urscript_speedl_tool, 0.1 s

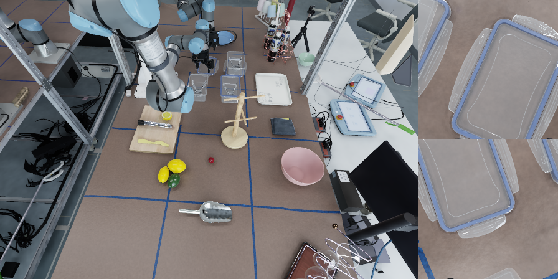R -30 914 1200, 1 100 5, 86 2 -50, 88. L 0 912 1420, -1 100 -5, -96 -3 -27, 88. Camera 1002, 1 82 57, 100 -1 0

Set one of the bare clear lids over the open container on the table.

speedl(in_tool([0.051, -0.003, 0.016, 0.00, 0.00, -0.44]), a=5) # right
rq_move(0) # right
speedl(in_tool([-0.063, -0.011, 0.011, 0.00, 0.01, 0.75]), a=5) # left
rq_move(0) # left
